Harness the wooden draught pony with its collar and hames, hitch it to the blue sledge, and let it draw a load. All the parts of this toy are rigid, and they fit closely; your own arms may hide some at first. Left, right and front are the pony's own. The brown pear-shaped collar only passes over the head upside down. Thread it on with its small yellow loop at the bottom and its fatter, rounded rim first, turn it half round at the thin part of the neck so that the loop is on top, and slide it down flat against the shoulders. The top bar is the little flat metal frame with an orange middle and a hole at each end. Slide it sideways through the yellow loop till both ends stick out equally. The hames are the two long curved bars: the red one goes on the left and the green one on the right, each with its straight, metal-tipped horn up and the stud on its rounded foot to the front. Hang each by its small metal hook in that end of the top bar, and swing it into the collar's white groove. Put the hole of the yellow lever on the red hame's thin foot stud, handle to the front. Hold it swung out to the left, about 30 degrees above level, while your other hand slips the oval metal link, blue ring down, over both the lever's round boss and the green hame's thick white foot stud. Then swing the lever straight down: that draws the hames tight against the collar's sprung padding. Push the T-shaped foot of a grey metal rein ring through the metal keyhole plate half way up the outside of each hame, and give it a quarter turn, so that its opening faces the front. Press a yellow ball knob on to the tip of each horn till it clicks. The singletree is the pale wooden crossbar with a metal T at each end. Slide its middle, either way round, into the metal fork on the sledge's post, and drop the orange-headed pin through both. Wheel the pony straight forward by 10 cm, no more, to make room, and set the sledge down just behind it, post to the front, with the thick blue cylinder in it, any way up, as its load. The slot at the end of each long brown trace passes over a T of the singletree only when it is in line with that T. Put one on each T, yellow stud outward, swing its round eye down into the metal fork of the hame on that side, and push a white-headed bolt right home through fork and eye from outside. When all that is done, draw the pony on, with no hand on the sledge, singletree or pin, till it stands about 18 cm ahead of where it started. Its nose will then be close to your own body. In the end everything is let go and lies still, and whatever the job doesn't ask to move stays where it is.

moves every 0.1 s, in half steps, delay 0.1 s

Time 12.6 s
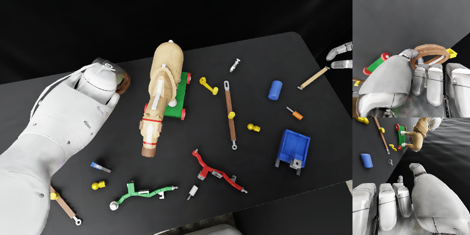C571 R598621329412547501469443424040e638563229 L450663332469595504509499600008e442576239

R425488502509480490510 L511488499505480454494
R400480504514474485505 L507484498507476448494
R388478503518470484500 L509482496507476448494
R385476500520468485500 L507478498507478448494
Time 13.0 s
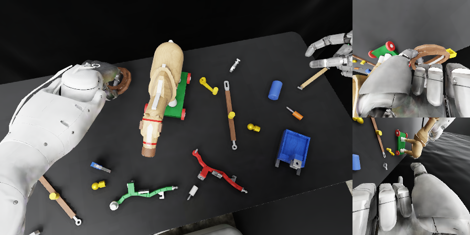C571 R581618330417555491477452416047e635563234 L452660332501600505493495600008e436577235

R384476495522468485500 L507478496507478446494
R383474491523468483500 L505476495509478447494
R381474489525468484500 L506476493509478447494
R382474487526470486500 L504474491509478447494
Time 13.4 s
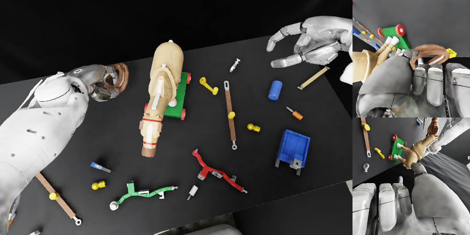C571 R555612330428567482494469405047e629561242 L453654331539591514474496596008e428580229

R383474483526470486500 L504474491509478449494
R384474479529470485500 L503472488509476449494
R385476475529470485500 L503472486509478447494
R386476471530470487500 L500470485511478447494
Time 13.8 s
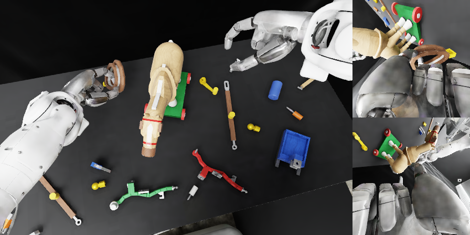C571 R529606326441579483514489402047e620559252 L453648328568567529457504590008e422585221

R387476467532472487500 L500468484511478449494
R388478463532472487500 L499468481509478449494
R386478461532472489500 L499468481509478447494
R387480459533472490500 L495468478509478447494
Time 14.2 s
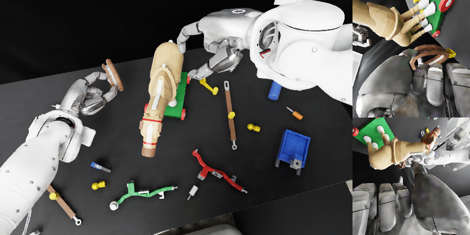C571 R503599319452587491534510407047e607555260 L453641325582533546447517583008e418591212

R389482456536472488500 L494468476509478449494
R390484452538474489500 L494466474507478448494
R389486449539474491500 L494464474507478448494
R390492445539474491500 L490466473509478449494
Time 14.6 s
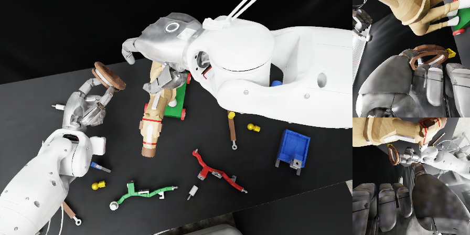C571 R479595309459591508554531421047e591550266 L451634319579495561444535575008e417597204

R390494444542474490500 L489466470509478449494
R394504446546476489500e397470501 L487466468507478446494e510540451
R398512447548478489500e392478493 L486466467507478446494e515544448
R414520458546482491500 L485468463505478448494
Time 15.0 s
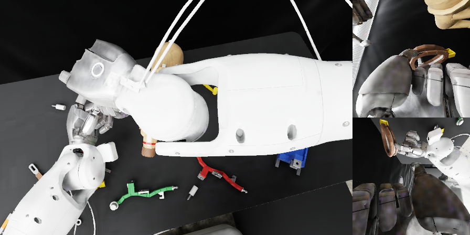C571 R455594297463588531569548446047e571546267 L449626313559462571450552569008e418604195

R430532468540486489500 L485466463507478448494
R463520484522494495500 L481466460507478446494e525540449
R490504491 L482466458507480446494e535544445
Re511526507 L478468455507480446494
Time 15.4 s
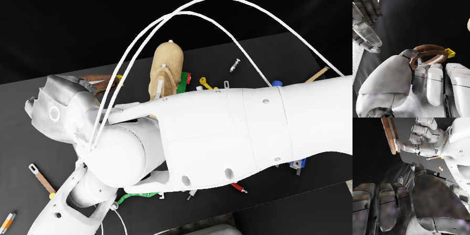C571 R443597291464581547575555463047e557546266 L445619304526440576464567565008e422612185

Re512532509 L476466455507480446494
R502506500 L477468453507482448494
L476470449507482448494
L485484469503490470494
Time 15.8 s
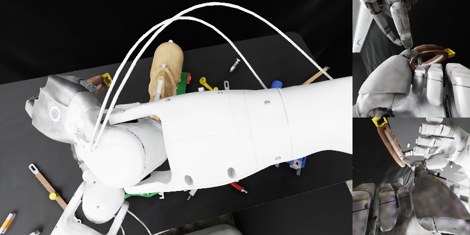C571 R443597291464580548575555463047e558549266 L441612294489433573483574565008e430619174

Re507518504 L498500493500498494494
Re507518504
hold
hold
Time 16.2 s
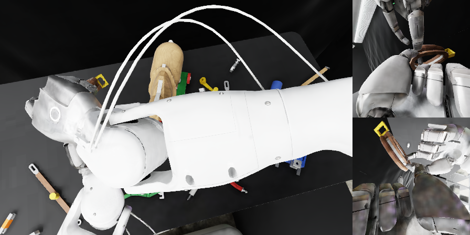C571 R443597291464580548575555463047e559551267 L440611291482433572487574565008e434622171

hold
R497504503500498498494
R493510504500498498494
R493512504
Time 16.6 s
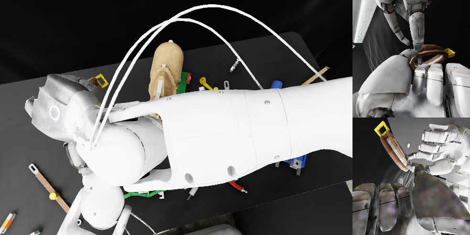C571 R442598292464581548575555464046e558551267 L440611291482433572487574565008e434622171

R493510502e499532504
R493510502500498498500e501536504
R495512503
R496506501
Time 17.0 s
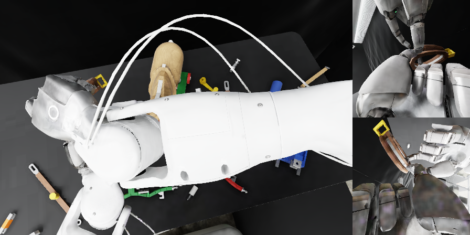C571 R441600293465581548576554464044e558556267 L439612292482434573487575565008e434622171

R496504501
R495506503e503530503
R495506503e505536503
R498508501
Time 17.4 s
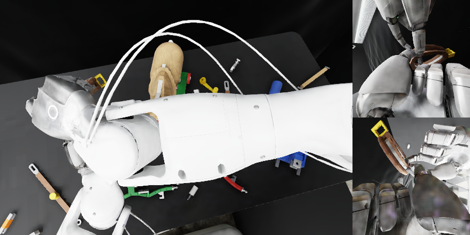C571 R440601293465581548576554465044e558559267 L439611291482433572487574565008e434622171

R498504501
R497504503
R497506503e502528500
R498504501e504534501
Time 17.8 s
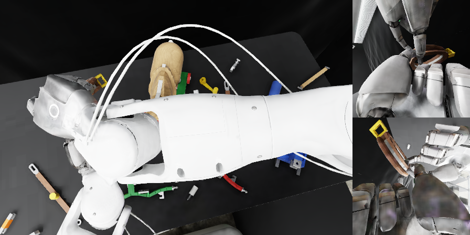C571 R440602294465581548576554465044e557561267 L439611292482433572487574565008e434622171

R498506500
R498506501
R497506503
R497506503e500526498
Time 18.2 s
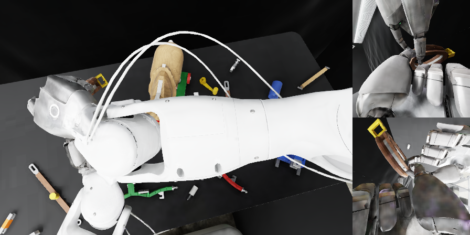C571 R439603294465581547576554464044e558566267 L440611292482433572487575565008e434622171

R498504501e502530499
R500506502500500500460
R501502502500500500460
R501498502500502500472
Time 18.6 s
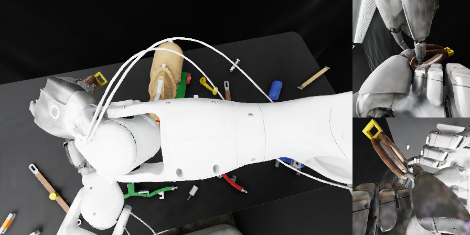C571 R439604294465581547577554465030e558569267 L439611292482433572487574566009e434622171

R501498502500502500472
R501498504501500502472
hold
hold
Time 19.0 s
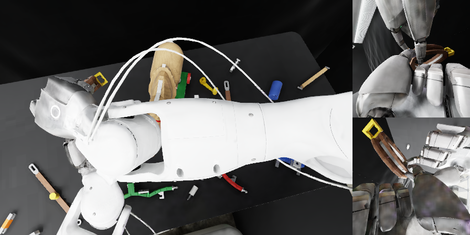C571 R439604294464581547577554465030e558569267 L439611292482433572487574566009e434622171

hold
hold
L500502500500500500515
L500502500500500500515
L500500500500500500511
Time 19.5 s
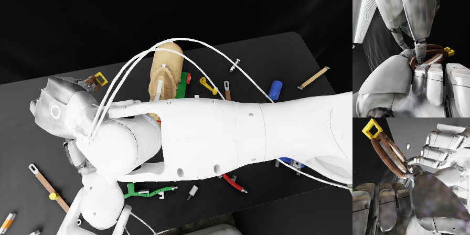C571 R439604295464580547576554465028e558569267 L440611292482433572487574566013e434622171

R499500498499500498475
R499500498499500498475
R499500498500500500475
hold
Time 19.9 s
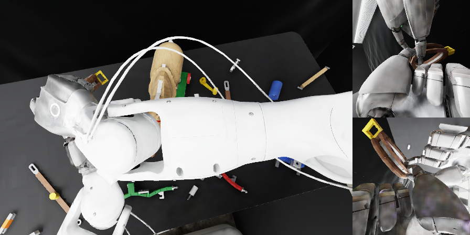C571 R439604295465581548576554465027e558569267 L440611292482433572487574566019e434622170

L503510488
L505520479
L508532469
L512538462e536512454
L508524475e531512467
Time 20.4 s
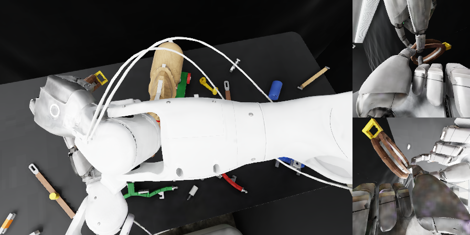C571 R439604295465581548576554465027e558569267 L441616286482433572487574566019e436622166

L501508494
hold
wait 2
L514534493496516501500
L529570485489532501500
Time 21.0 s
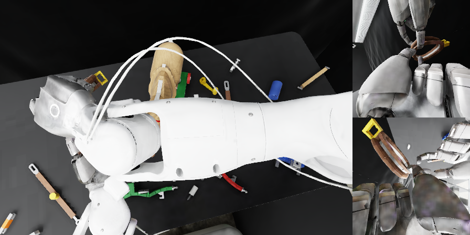C571 R439604295465581548576554465027e559570267 L442620284484433573489575566019e439623162

R518498469484490515490 L549584471488530505500e503492462
R536496441469480531490e581550504 L564582460492524508500e524502463
R550496434464480536490e596560497 L559568461494518507500
R557498430464480536490 L549550469497514505500
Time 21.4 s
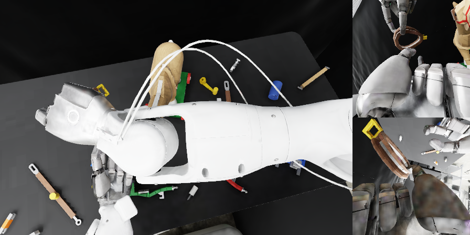C571 R444603286448580531571560463027e569575267 L453636278502438579498579562019e439622156

R564494427466482537490 L525524484499506504500e525506484
R569494424465482539490 L505506495e529508485
R575498422464484538490
R581502424464488538490
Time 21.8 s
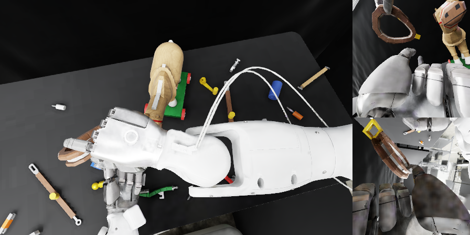C571 R458602270424565502558568456027e589586262 L457640275507439579499579561019e442622153

R591514432464494538490
R600528441462498538490 Le521506491
R601548476466510535490 Le525506490
R599564508471522532490
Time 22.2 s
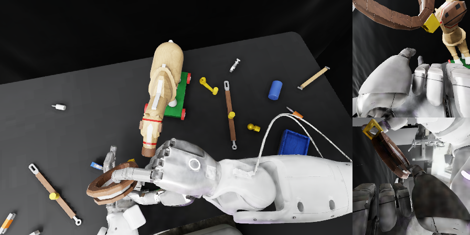C571 R479607258409538485539568438027e607596250 L457640275507439579499579561019e444623152

R565566537478530531490
R531564555484534531490
R507542547489528528490e473594421
R496526534492524525490 Le520504493
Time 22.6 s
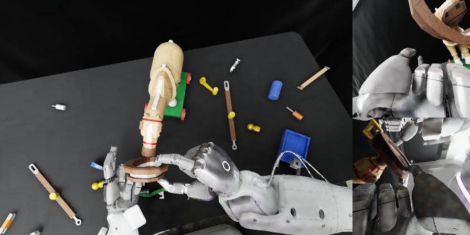C571 R492620267401514502507564424027e612606238 L457640275507439579499579561019e445623152

R497516514495514513490 Le518504492
Re493516480
Re499506489
hold
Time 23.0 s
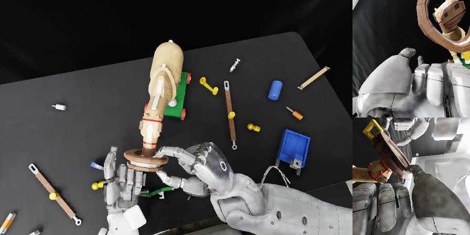C571 R492623270401506511495561421027e608616228 L457640275507439579499579561019e447624151

hold
hold
hold
hold
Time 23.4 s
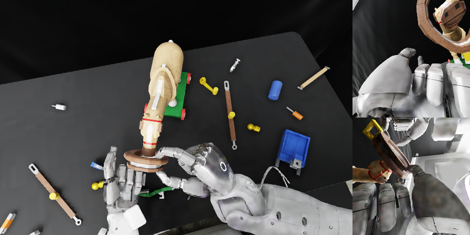C571 R492623270401506511495562421027e608617227 L457640275507439579499579561019e447624151

hold
R503496511
R507494522502500499490
R506496518
R504498517e496516474
R502498525e491522469
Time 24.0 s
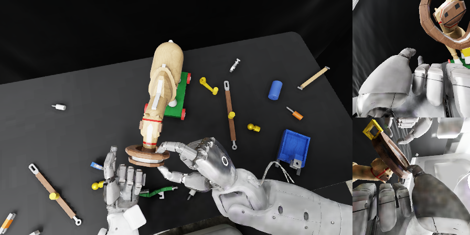C571 R493622273401506511496563422027e608616228 L457640275507439579499579561019e448624151

R501502519
R503496521502500500490
R504492524504500499490
R503492521e489516479
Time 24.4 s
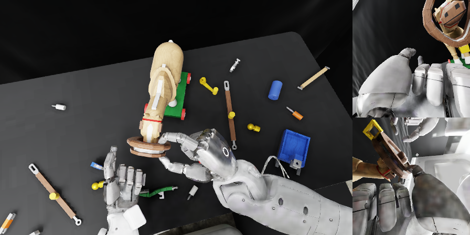C571 R494621278401506510496564423027e607618225 L457640275507439579499579561019e448624151

R503490519506500500490e486520474
R502490515508500500490
R502486517508500500490
R501484519500500500490
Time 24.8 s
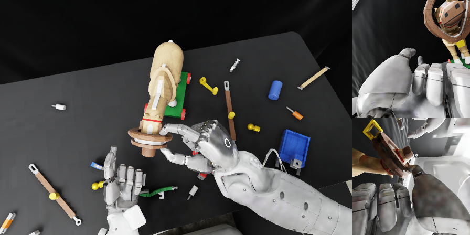C571 R494619282401506511496568426027e605620223 L457640275507439579499579561019e448624151

R503484521494500500490e494508490
R503488519494500500490e493510486
R502492517485500502490
R504490524479500503490
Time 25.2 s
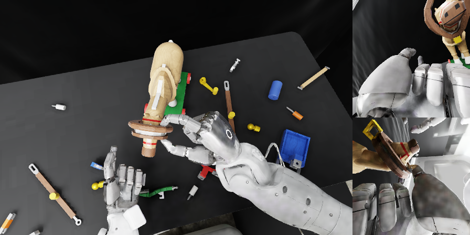C571 R495616286401506510496564423027e604621222 L457640275507439579499579561019e448624151

R504494517485500502490
R502496517481500503490
R503496521472500503490
R505494522470500505490
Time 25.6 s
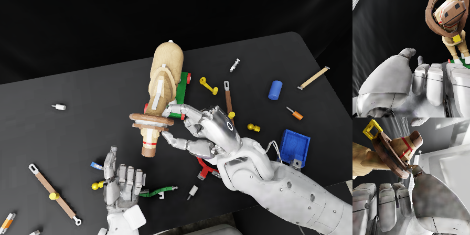C571 R495615291401505509495551414027e605621223 L457640275507439579499579561019e448624151

R505496522468500504490
R502500517468500504490
R502502515468500504490
R503504513468500504490
